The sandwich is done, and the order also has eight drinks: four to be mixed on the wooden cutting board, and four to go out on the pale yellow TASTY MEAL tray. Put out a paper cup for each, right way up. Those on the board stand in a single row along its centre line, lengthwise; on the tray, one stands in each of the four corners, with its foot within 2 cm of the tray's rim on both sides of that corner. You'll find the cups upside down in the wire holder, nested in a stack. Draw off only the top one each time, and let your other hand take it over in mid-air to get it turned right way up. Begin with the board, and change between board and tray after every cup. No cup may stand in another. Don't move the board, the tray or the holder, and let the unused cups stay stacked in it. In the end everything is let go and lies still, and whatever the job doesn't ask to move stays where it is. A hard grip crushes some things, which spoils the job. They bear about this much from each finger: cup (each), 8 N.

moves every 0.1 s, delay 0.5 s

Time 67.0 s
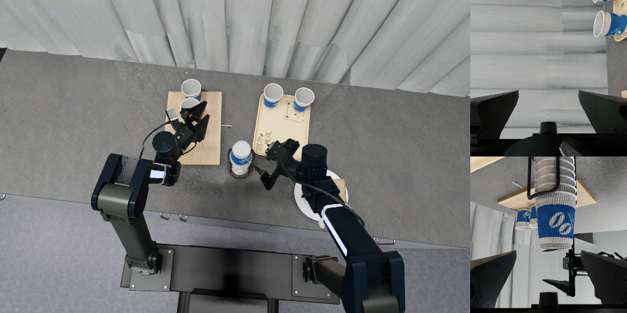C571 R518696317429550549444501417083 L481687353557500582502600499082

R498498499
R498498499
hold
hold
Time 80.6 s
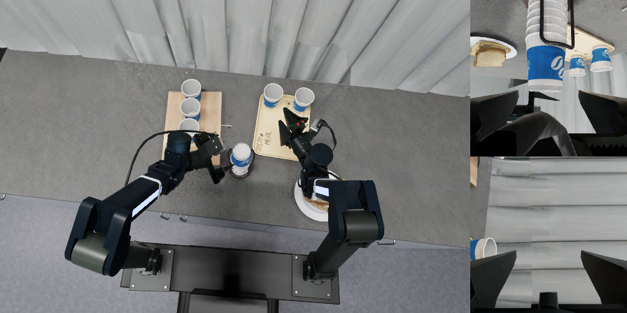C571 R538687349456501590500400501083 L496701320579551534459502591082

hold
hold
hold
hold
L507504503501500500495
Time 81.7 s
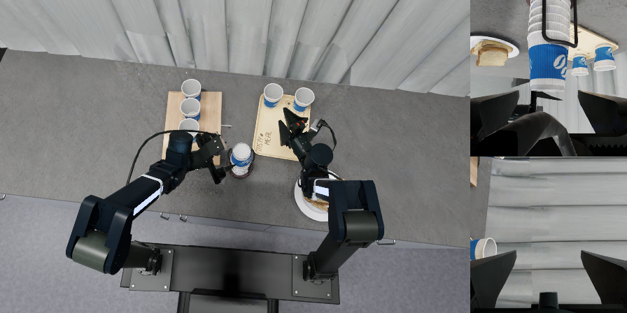C571 R538687349456501590500400501083 L500702320580551532462502593078

L502502504500498500495
L500501503500498500495
L499502502500498501495
L499502502500499501495
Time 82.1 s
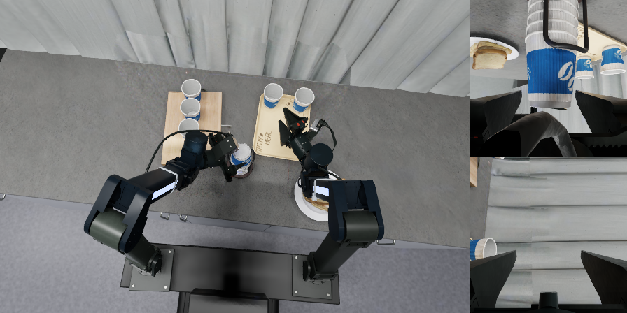C571 R538687349456501590500400501083 L507707323580550532462502593073

L499502502500499501495
L499502501500499500495
L499502500500499500495
hold
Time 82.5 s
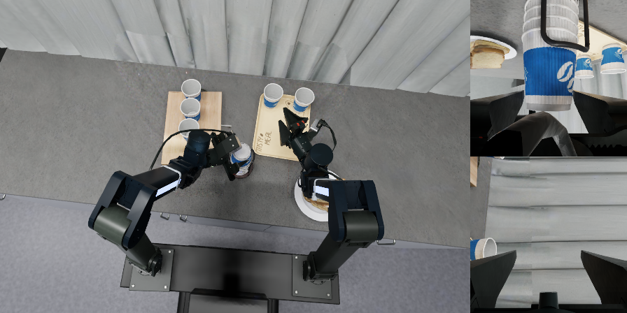C571 R538687349456501590500400501083 L509708324580550532462502592066

hold
hold
L500492499
L500483499
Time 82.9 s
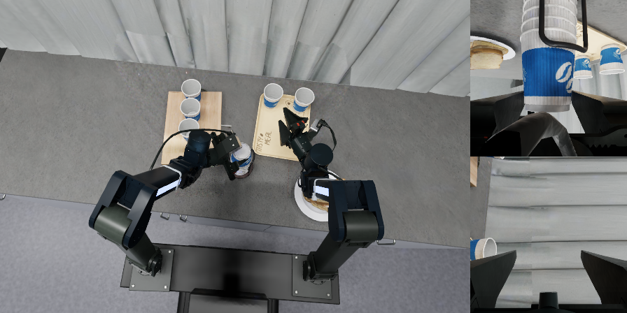C571 R538687349456501590500400501083 L509708325580550533461501592059

L500463499
L500448500
L500446501499500499500
L499453500497499498500
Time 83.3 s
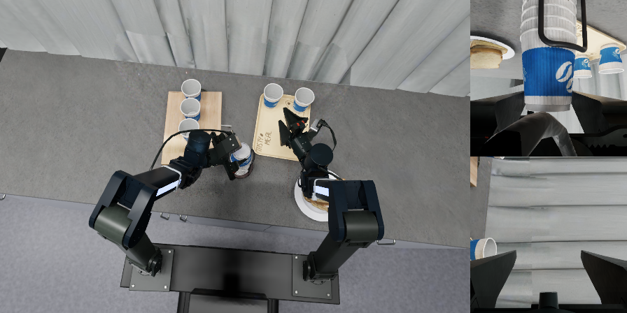C571 R538687349456501590500400501083 L508707325580550533461501592059

L497469506491494490500
L495479514487490483500
L493489524482485474500
L493493530479483467500
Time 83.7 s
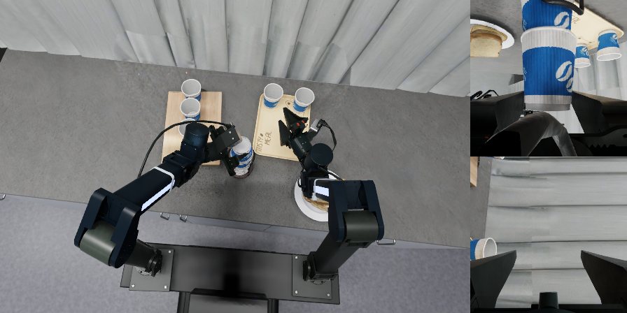C571 R538687349456501590500400501083 L508693325580549534460501592059

L492494532477481464500
L492491533478480463500
L491492534478480463500
L489496535478479463500
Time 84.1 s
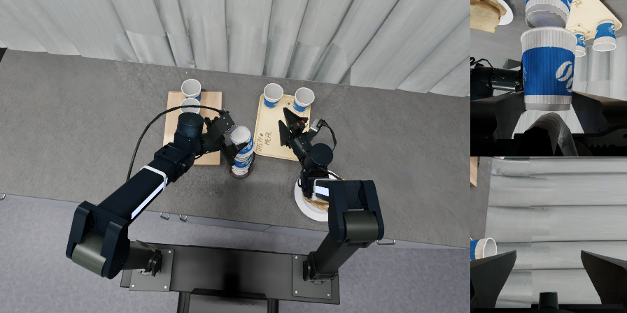C571 R538687349456501590500400501083 L507683329582543537452517586059

L488498535478478463500
L487499535478478463500
L489500534479479464500
L492500533480480465500
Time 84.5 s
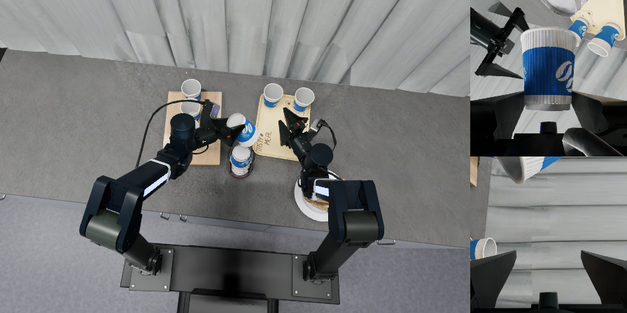C571 R538687349456501590500400501083 L505684341584521549449562560059

R492500501 L500499527484484473500
R485500502 L507499521489488480500
R469500504 L511499512494494489500
R459500507 L511500506498497495500
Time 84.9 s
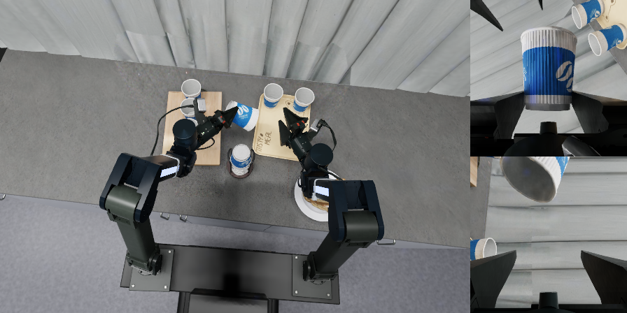C571 R538687349456501590500400501083 L502686353573505569472593523059

R458502513 L506499504
R464502519 L502499502
R474503525 L500498502
R481504529 L499497502
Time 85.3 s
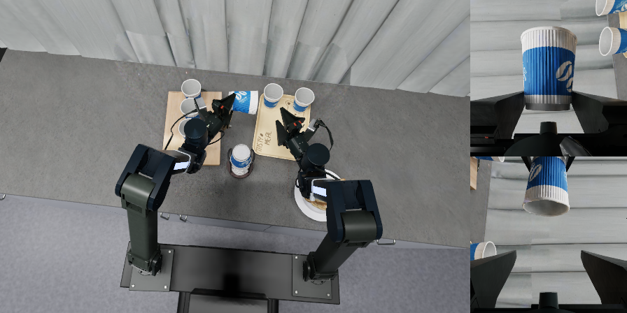C571 R532686349456500590500400500083 L504687363558500581500600499059

R489505524 L499498501
R493504517
R496502509
R498503504
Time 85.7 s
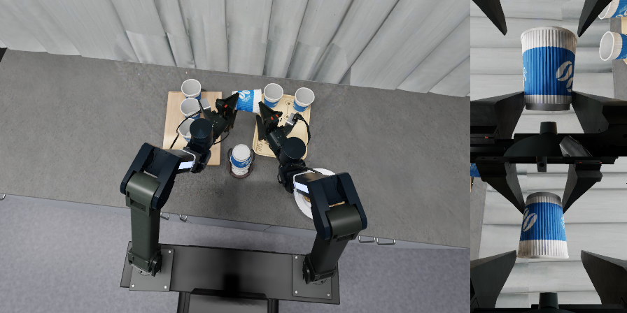C571 R518686354455499589500400499083 L506688363558500582502600499059

R500503502
R500503502
R499503502
R499503502
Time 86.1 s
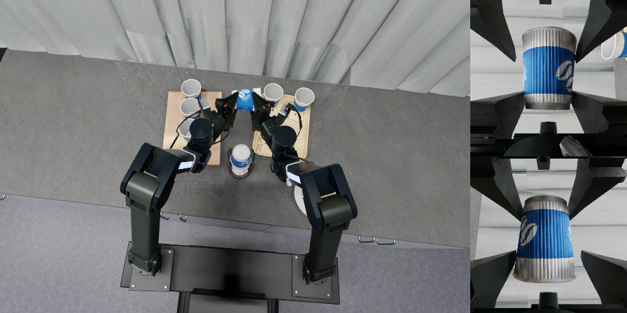C571 R514686362456500590500400500083 L506687363557500582502600499059

R500502502
hold
hold
hold
hold
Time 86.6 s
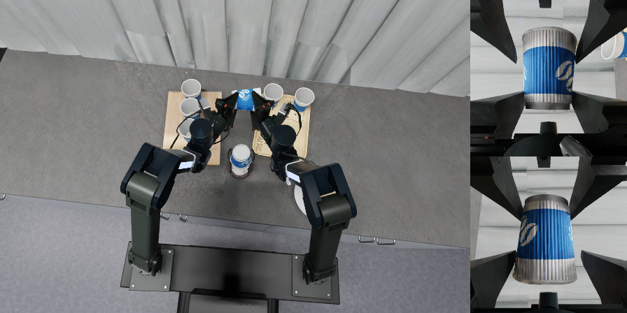C571 R514687363456500590500400500083 L506687363557500582502600500059

hold
R500501500500500500495
R500502500500500500495
R500501500500500500495
R500499500501500500495
R500499499501500500495
R500499499501500500495
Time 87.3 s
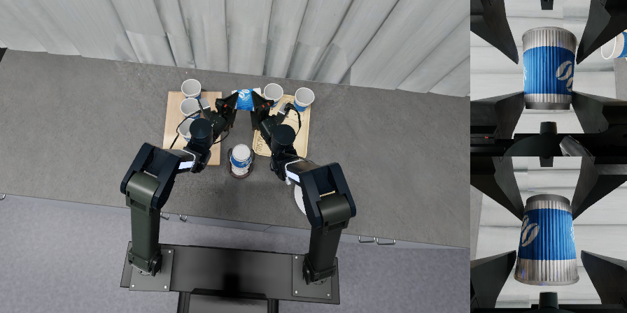C571 R514687363456501590499400501082 L506687363557499582501600500059

R500499500501500500495
hold
hold
hold
